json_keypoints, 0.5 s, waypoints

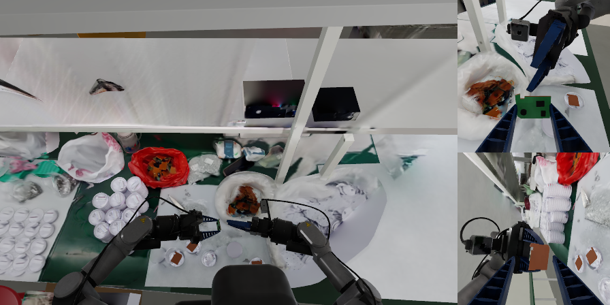R 358 2 199, 24 97 -4, 8 -7 -99, 49. L 351 59 189, 13 -92 -36, -98 -17 9, 40. Camera 72 7 1299, 47 0 -88, -3 -100 -1
{"right": {"points": [329.3, -114.7, 204.0, 355.0, 4.0, 233.1, 360.6, -0.6, 164.1]}, "left": {"points": [335.5, 169.5, 232.1, 321.5, 53.6, 191.3, 380.1, 63.8, 185.9]}}

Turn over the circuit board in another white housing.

{"right": {"points": [329.9, -103.4, 199.5, 360.6, 12.6, 233.9, 360.7, 12.6, 164.9]}, "left": {"points": [339.6, 174.9, 212.7, 334.6, 53.5, 197.1, 382.9, 61.7, 195.1]}}
